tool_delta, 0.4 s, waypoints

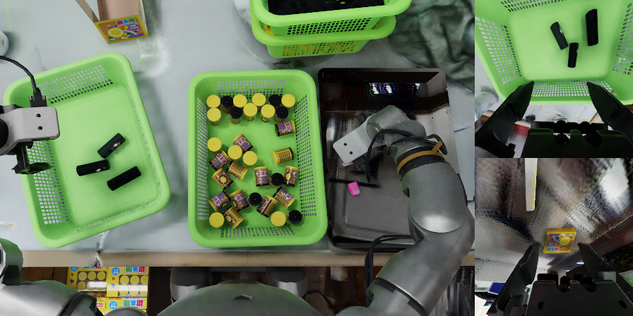R 306 684 199, 27 95 18, -51 -2 86, 63. L -347 571 146, 11 99 11, 25 8 -97, 81. Camera 708, 1 98 21, 100 -1 0

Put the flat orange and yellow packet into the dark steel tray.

R490493469503499499501 L500499501499501500501
